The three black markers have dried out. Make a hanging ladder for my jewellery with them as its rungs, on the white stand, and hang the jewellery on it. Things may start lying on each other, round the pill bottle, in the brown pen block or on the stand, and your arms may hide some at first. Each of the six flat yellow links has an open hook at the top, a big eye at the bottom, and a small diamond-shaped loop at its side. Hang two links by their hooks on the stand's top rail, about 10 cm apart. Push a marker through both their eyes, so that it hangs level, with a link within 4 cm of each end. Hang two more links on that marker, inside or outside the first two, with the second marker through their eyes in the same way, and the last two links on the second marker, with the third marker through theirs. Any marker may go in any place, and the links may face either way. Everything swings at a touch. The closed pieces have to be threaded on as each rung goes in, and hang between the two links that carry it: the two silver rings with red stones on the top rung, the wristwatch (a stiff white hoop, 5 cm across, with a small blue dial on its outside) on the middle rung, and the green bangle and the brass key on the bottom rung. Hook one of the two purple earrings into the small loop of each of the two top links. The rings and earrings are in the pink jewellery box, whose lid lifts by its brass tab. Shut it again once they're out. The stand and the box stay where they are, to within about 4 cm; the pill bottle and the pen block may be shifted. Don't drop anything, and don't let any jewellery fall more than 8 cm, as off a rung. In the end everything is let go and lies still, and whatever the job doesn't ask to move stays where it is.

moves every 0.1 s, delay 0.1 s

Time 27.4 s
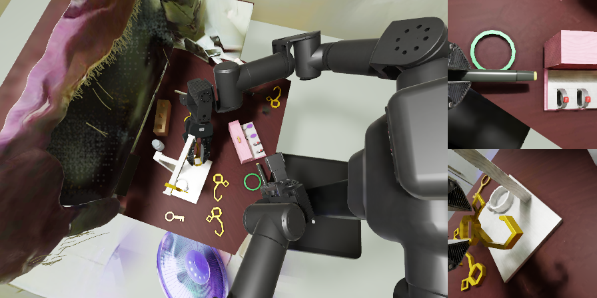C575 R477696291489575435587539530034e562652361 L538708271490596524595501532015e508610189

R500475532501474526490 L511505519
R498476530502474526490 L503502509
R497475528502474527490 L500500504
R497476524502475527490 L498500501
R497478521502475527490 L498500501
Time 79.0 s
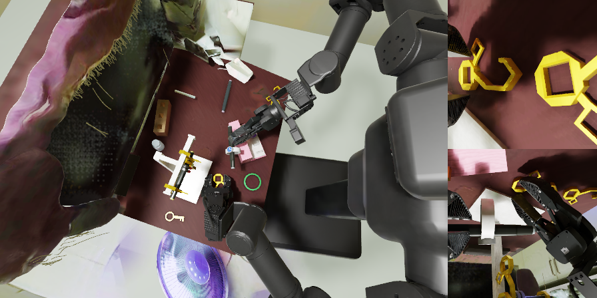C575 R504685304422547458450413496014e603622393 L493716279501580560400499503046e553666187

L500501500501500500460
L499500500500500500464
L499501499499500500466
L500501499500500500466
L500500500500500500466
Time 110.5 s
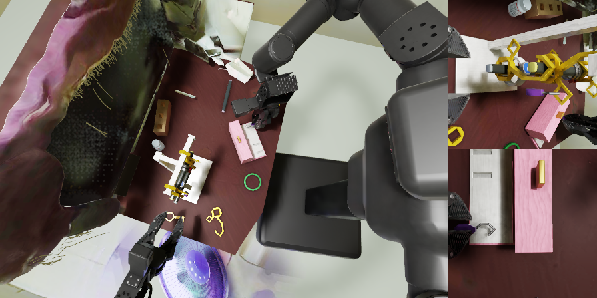C575 R529707331489599496468500595013e583624390 L460685246527561575594501466043e522628170

R487471485502491514490
R481473477502487519490
R476472469500485523490
R475471463497485525490
R474470460493489527490
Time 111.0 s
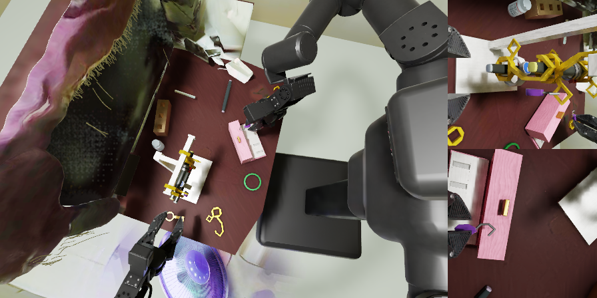C575 R519693321459591493453485587013e584623391 L460685246527561575594501466043e522628170

R474471460490492528490
R476475458488499528490
R477478457485504527490e517537487
R480485455483511525490
R480490457482517525490
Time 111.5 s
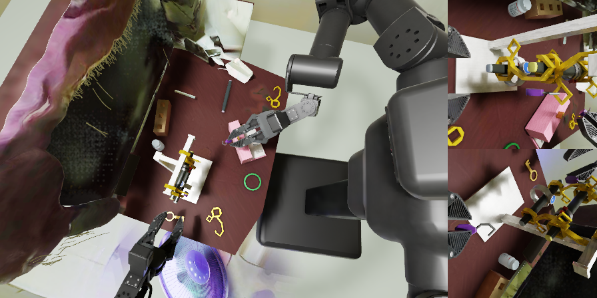C575 R502676302418553480463476590013e591632387 L460685246527561575594501466043e522628170

R482496458484520523490
R484500462487521521490
R485499466490520518490
R486501471492519516490
R486499475494518516490e499533427
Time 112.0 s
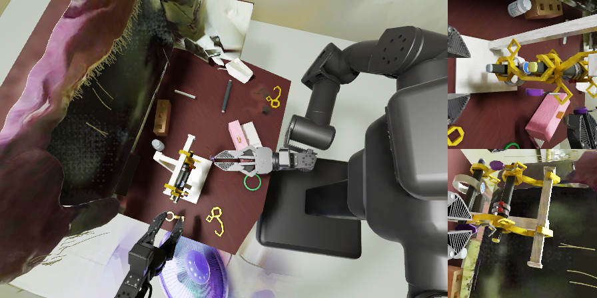C575 R491671286401510507506490599013e592664358 L460685246527561575594501466043e522628170

R487500477496517515490e499525427
R485502484497515511490
R482500489499512509490
R479498498500508506490
R479498503500503503490e494501483
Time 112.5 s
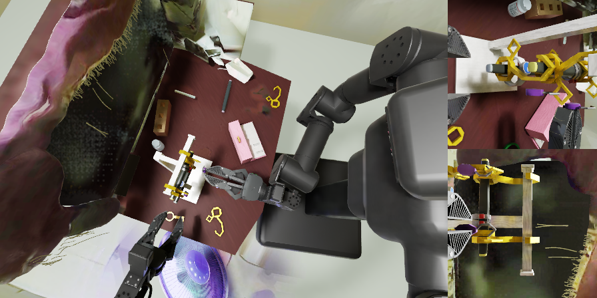C575 R484670278406490532532500595013e589673330 L460685246527561575594501466043e522628170

R484498506e499501492
R490500505
R495500502
R497498500
R498498500
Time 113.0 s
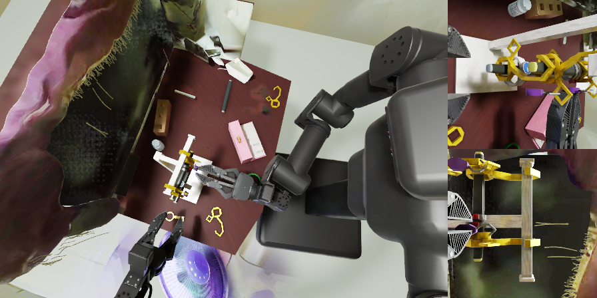C575 R479670279407488533534500594013e587674326 L460685246527561575594501466043e522628170

R498498500
R498499500
R498499500
R498498500
R498498499
R498498500
R499498500
R499498500
R499498500
R499498500
R499498501
R499499501
R499500503
R500500505
R501500506
R501500505
R501502505
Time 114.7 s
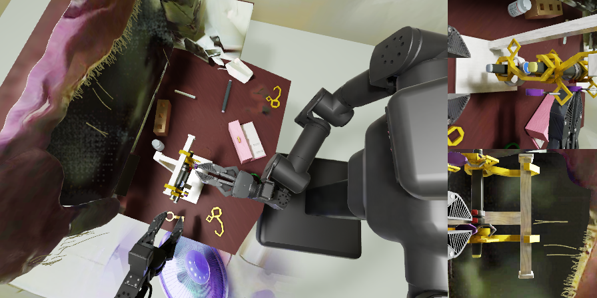C575 R479670281407488533534500594013e588673328 L460685246527561575594501466043e522628170

R502502505
R502503504
R501503504
R501504504e507501499
R501505503e507501499
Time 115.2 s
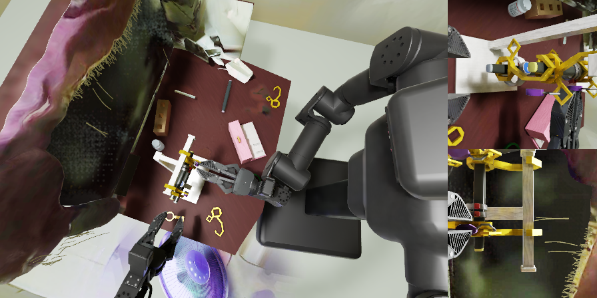C575 R479671283407487533533500594013e589673329 L460685246527561575594501466043e522628170

R501505502
R500504501
R500503501
R500502500
hold
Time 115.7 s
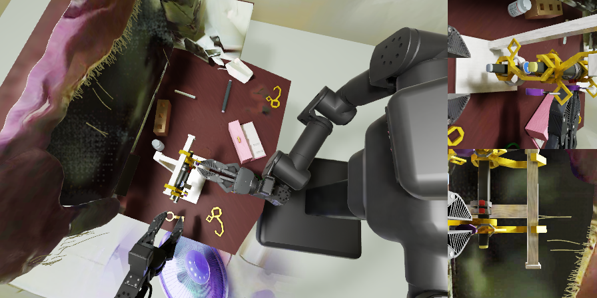C575 R480672284407488533534500594013e590674329 L460685246527561575594501466043e522628170

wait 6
R500500500500500499514
R500500500500500499510
R501500500500500500508
hold
hold
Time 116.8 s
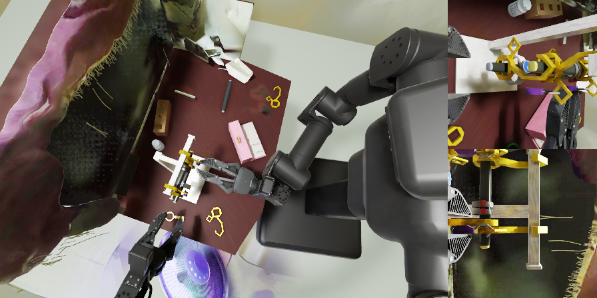C575 R480672284406488533534500594021e590674329 L460685246527561575594501466043e522628170

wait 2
R502500500
R504500499
R512500496
R519499493
R524500490500498497500
R526500490500497495500
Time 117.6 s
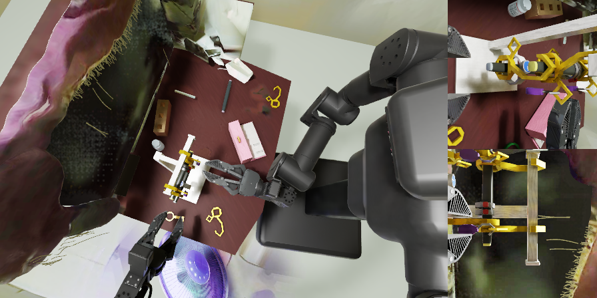C575 R485672282406489533533499594021e593674329 L460685246527561575594501466043e522628170

R520500493500494491500e525500508
R511500496501492487500e523498513
R505498502501491484500
R502496503501489484500
R501494504502489485500
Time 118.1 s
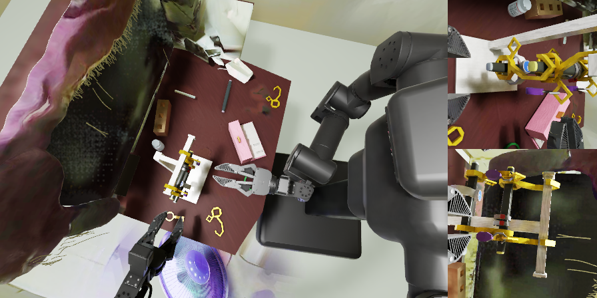C575 R492674279402510520519491598021e602673335 L460685246527561575594501466043e522628170

R501494505503489486500
R501493504503489486500
R500493505504489486500
R499492506504489487500
R498491507504489488500
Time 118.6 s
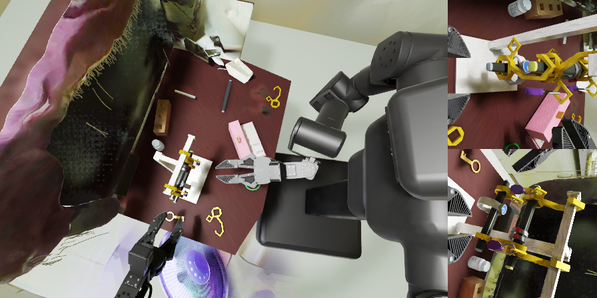C575 R493675279407538500493482598021e600672340 L460685246527561575594501466043e522628170

R498491507504489489505e475501491
R497491507505490489505e471502484
R496491509505492491500
R495492508504493493500
R496496509505492491500
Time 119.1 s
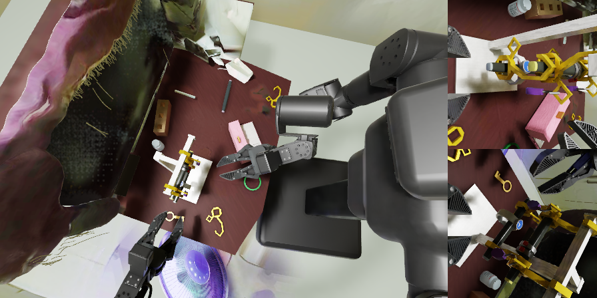C575 R495674280420558486469479593026e587671336 L460685246527561575594501466043e522628170

R496498511507491489500e431451579
R498499514510487484500e420422596
R498501525515485483500e430417570
R501501528515487479506
R508505528514488474506
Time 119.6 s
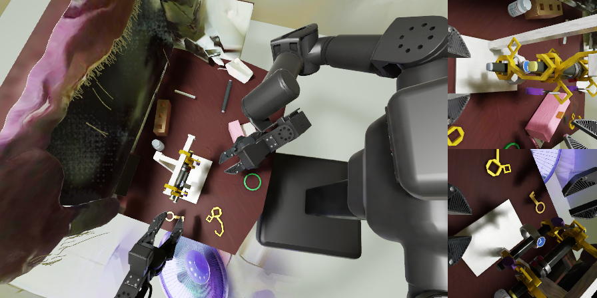C575 R499676284445581479443482580026e559647363 L460685246527561575594501466043e522628170

R511510539512500473509
R516515546509511474506e488450520
R520520548505521479507
R521521547502528485500
R519518534501523492500
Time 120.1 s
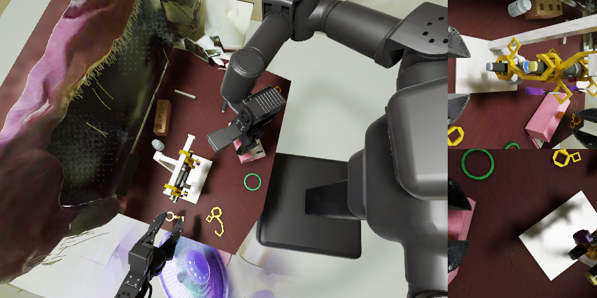C575 R508683303484598493450498587037e551624373 L460685246527561575594501466043e522628170

R515513521500515496500e519488520
R507504508499506499500e508486511
R501499506
hold
hold
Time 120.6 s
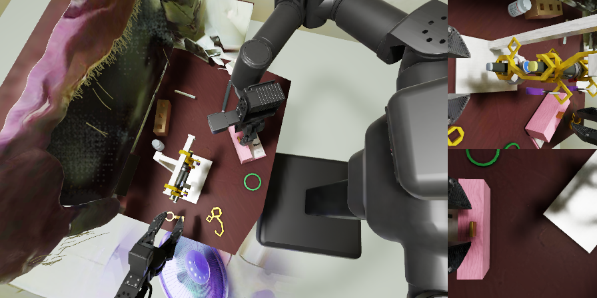C575 R512687311489599496467500595038e558622380 L460685246527561575594501466043e522628170

hold
R500502499
R500505499
R500513500
R500520499500501499500e496494500
R501522499e495493500
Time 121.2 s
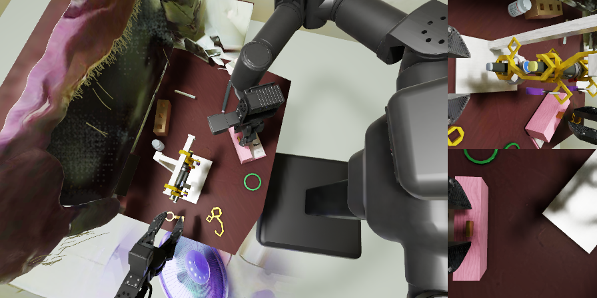C575 R512691310488599495467501594038e558622380 L460685246527561575594501466043e522628170

R499519503
R500515502
R501511500
R501506499500500499479e497497499
R501503499500500499479e497495500
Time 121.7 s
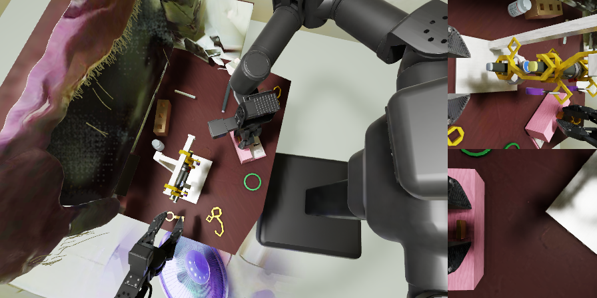C575 R512698311489599496468500595036e558621380 L460685246527561575594501466043e522628170

R499499500500500500484
R499499500500500500494
hold
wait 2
R502499501500500501506
R505498502
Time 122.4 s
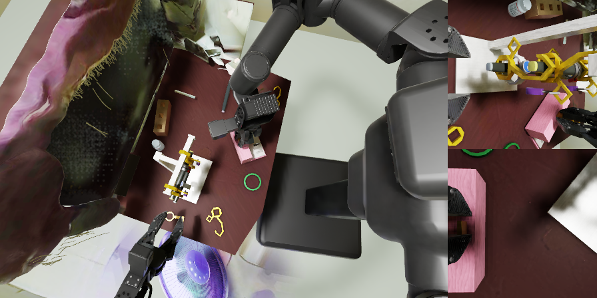C575 R512699311489599496468500595022e558620380 L460685246527561575594501466043e522628170

R513497504499500502500
R519497506498500504500
R524499507498500504500
R527502508498500504500
R527506508499500504500
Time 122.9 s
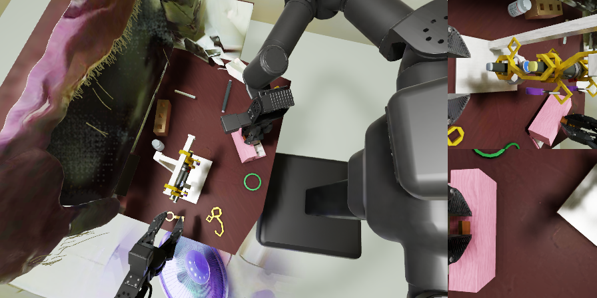C575 R519697313482598494468500595022e567619386 L460685246527561575594501466043e522628170

R528509508499500503500
R526513507498500503500
R526516507498500503500
R525520507499500502500
R524521506499500502500
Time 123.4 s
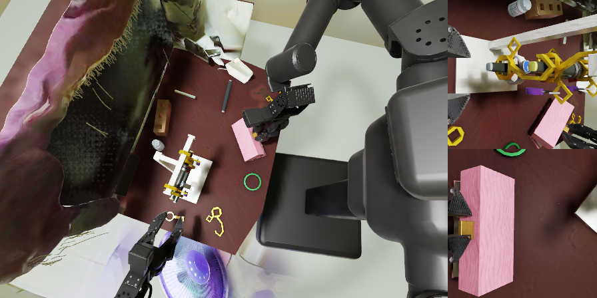C575 R529702317474596491467500595022e581618392 L460685246527561575594501466043e522628170

R519521505499500502500
R516521504499501502500
R512517502499501502500
R510515501499500501500
R508513501499500501500
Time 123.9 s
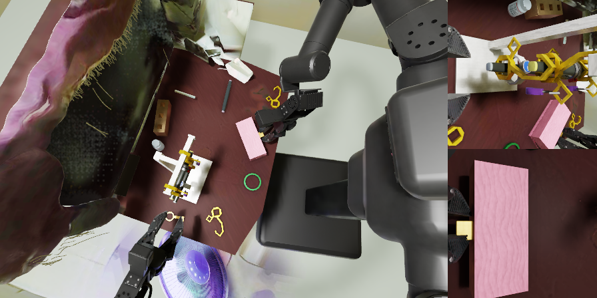C575 R535711319468594490468499595022e589617393 L460685246527561575594501466043e522628170

R507512500
R506510500499500500500
R505508500
R504504499
R503503499
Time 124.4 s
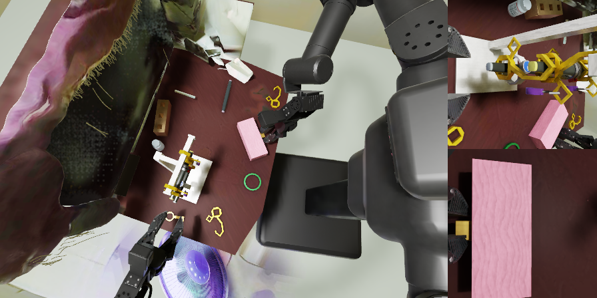C575 R536714319466593489468500595022e591618393 L460685246527561575594501466043e522628170

R503503499
R503503499
R503503499
R503503499
R503503499
R503503499
R503503499
R503503499
R503503499
R503503499
R503503499
R503503499500500500514 L505501499498502502500
R503503499500500500514 L510502498496503504500
R503502499499500499512 L525503497491505509507
R502500499499500499505 L537504497487508513507
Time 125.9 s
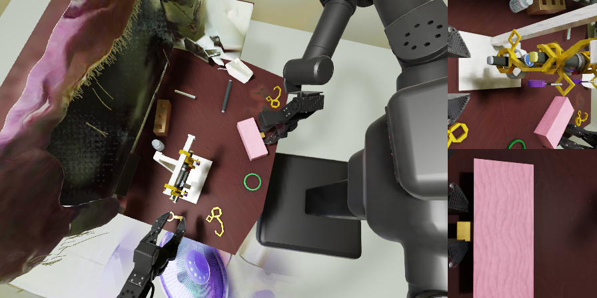C575 R537715319466593488467500595033e592618393 L463686245526565571593503463044e524626167

R502497501 L551505502484512516513
R502493502 L557508507483514517509
R503484502 L561511516482515515513
R505478502 L561514522482515514509
R505476506499503499500 L559515531484516513512
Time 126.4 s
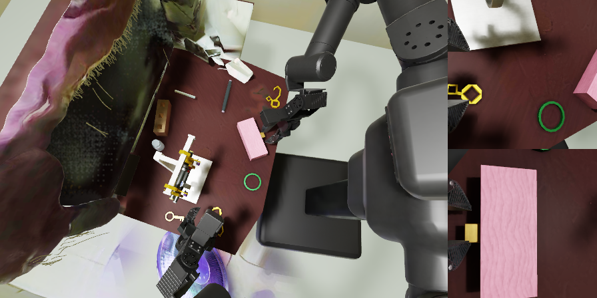C575 R539711320468594488468501595035e594615394 L488691247515589542581513443059e531620156

R506477509498507498500 L557517535485515511508
R506482519495515493500 L556518539485514508510e471526544
R508487525492522489500 L554519541485514507507e467528559
R505491534493529487500 L551521542487512505509
R506494536493531484500 L548521539487512505507
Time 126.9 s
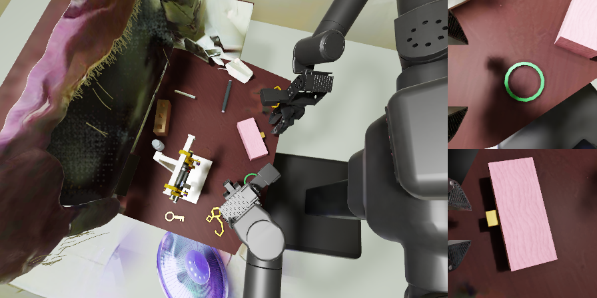C575 R544703327478596485494514599035e602604396 L513701265504599512564507423073e520628174

R506497537494532483500 L533515527490509504506
R505498538495533484500 L521510517494506502500
R507502538497533483506 L506505507497502501500
R507504539499532482506 L502502503
R507506535500530483505 Le496493503
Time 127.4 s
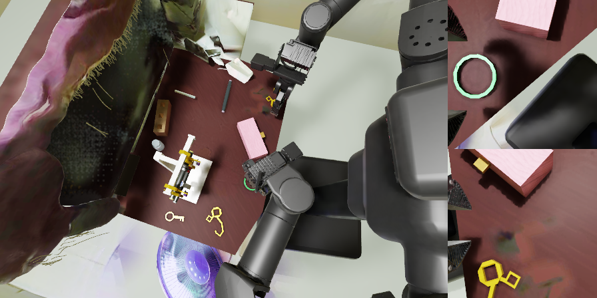C575 R549702343501598481554516582038e609597396 L525706275501600500555500417079e512632197

R507507533501529484500 Le496493503
R507506523501520488500 L499498500
R505505515501512493500
R503503506500506496500
R502502503
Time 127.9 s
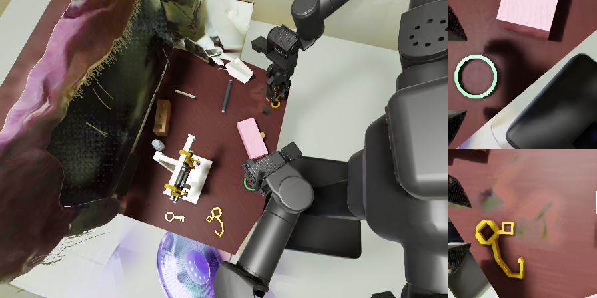C575 R552704355513597479582501557041e609597396 L525706275500600500555500417079e511630197

R502501500
R502501500
R502501500
R502501500
R502501500
R502501500
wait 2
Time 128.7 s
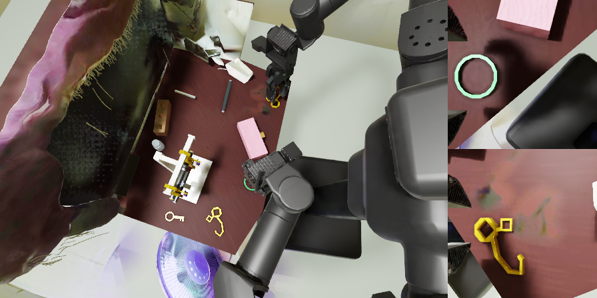C575 R552704356514597479583500556041e609598396 L525706275500600500555499417079e512630197

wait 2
R500503499 L500504500
R500507499 L500507500
R501514498 L500515499
R502520498 L500521499501499500500
R503521498 L500523498
R502520498 L500522497
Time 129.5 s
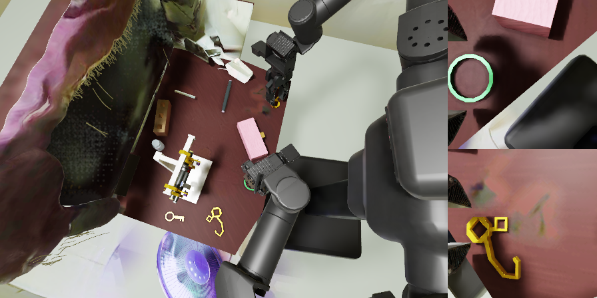C575 R553711355514597479583500556041e607600396 L525712275500600501555501417079e513633197

R501517498 L500518499
R501514498 L500515499
R501509499 L500510500
R500506499 L500506500
R499503499500500501460 L500503500500500500460
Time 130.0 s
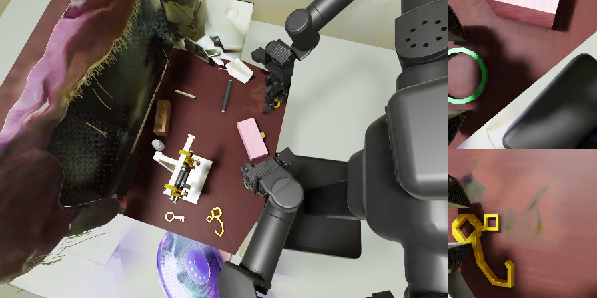C575 R553717354515597479583500556041e604603396 L525719275500600501556500417079e515636196

R499501499500500501460 L500502500500500500460
R500500500500500500467 L499501500500500500460
R500500500500500500466 L499501500500500500460
R500500500500500500466 L499501500500500500460
L499501500500499500460
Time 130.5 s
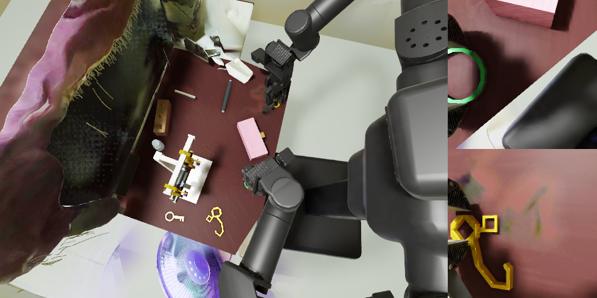C575 R553718354514597479583500556034e604604396 L525720275501600501556500417064e515636196

hold
hold
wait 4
R500495500 L500496499
R500490500 L500492499
R494480496497496503490 L497482498504498500490
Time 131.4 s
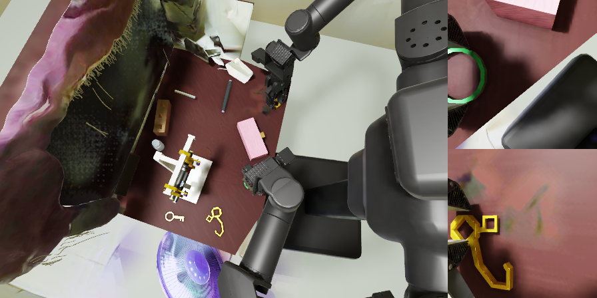C575 R554717354515597479583499556034e604603396 L525719275501600501557500417064e516636194

R487473493495492506490 L493474497508496499490
R474473486491483512490 L485472492518491497490
R464475478487476517490 L479474488526486495490
R458477476486473520490 L475478480530482491490
R457478475486472522490 L473478481532482489490
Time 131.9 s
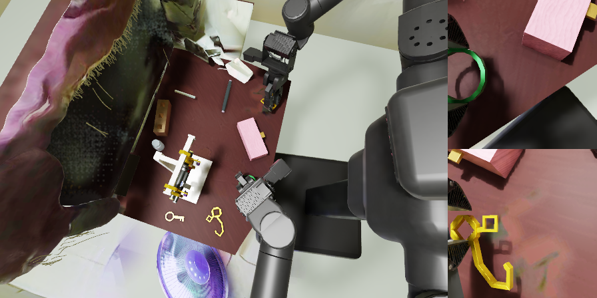C575 R545706346506594466562523575034e604602396 L519708271504595531569519430064e525634172

R458481476488473523490 L470480479531482488490
R459483477489475523490 L468483478530483487490
R461485476490476523490 L469488477530486484490
R462487476491477523490 L469491476530487483490
R463489475492478525490 L468495476530488481490
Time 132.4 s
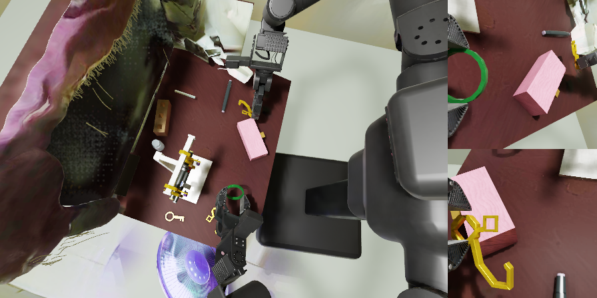C575 R525699334490584446506554584035e595607396 L506696264510559580590529467064e546629149

R462491474493478527490 L470497476530491480490
R464493471493477529490 L472500479528494480490
R464496469493478530490 L473501480527495480490
R465502468494479531490 L480502487519496486490e501539532
R466506468494480532490e490532492 L487504492512498492490e503527524
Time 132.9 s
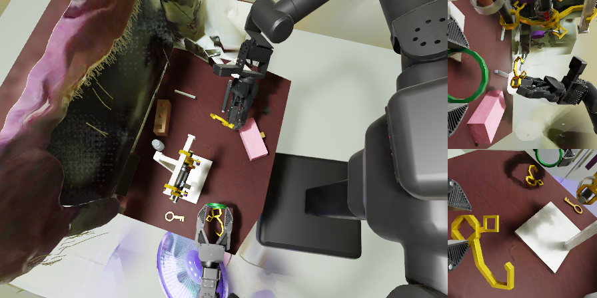C575 R504695321474567430445549567035e589612394 L492693254511507599599506488064e546644159

R466510469495482533490e489540488 L493499496506499496490
R465513470496484534490 L497500499
R465516469497485535490
R464517470497487536490
R467518473498490532490
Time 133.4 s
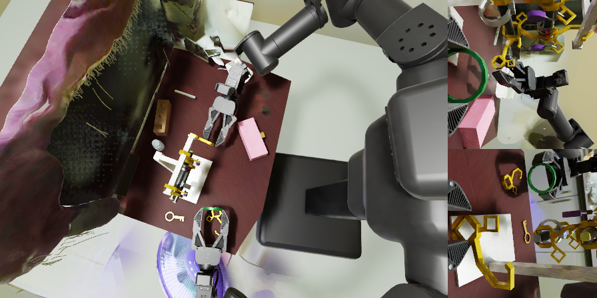C575 R484699305463541417409501541034e581632386 L490693252510499600600501490064e547650165

R469518476499493529490
R476511485499496521490
R484508491499499512490
R491503499500500505490
R496500500
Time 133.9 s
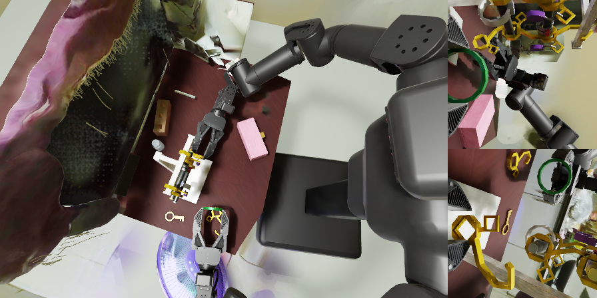C575 R474705296459524412411467532034e569649369 L490693252510499600600501490064e547650164

R499498501
R499497501
R499497501
R498498501
R498498501
R498498501
R499497501
R499497500
R499498500
R499498501
R499498501
R497498497
R496498493
R493498484
R491498477500501500490
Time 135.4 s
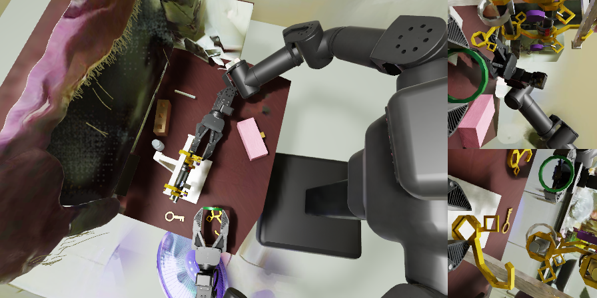C575 R472705295459525412411466532034e568650367 L490693252510499600600501490064e547650164

R491497472
R491497472
R493495478500500500490
R495492484
R498488492
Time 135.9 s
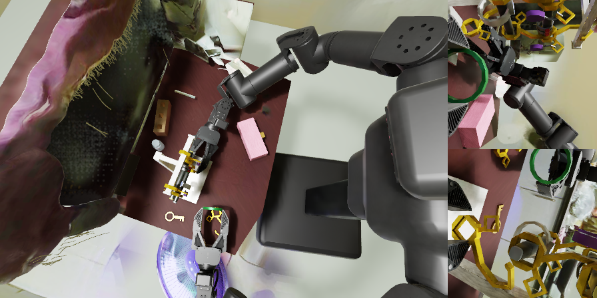C575 R468704283458525413412467533034e565651364 L490693252510499600600501490064e547650164

R499487498501500502490
R499488501503500507490
R500491501504500511490
R501493500505500515490
R501495501507500517490
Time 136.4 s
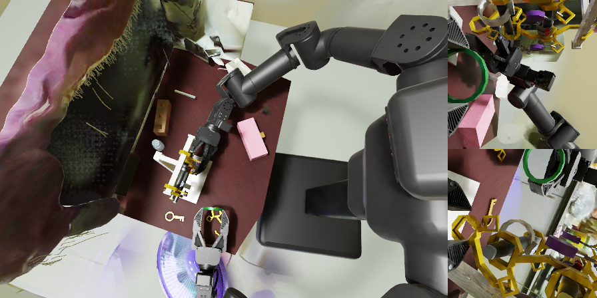C575 R468699282455524414417455532034e566649366 L490693252510499600600501490064e547650164

R501497501507500516490
R501496502506500516490e505503500
R501497500504500512490e504504499
R501499501502501508490
R502502500501500504490
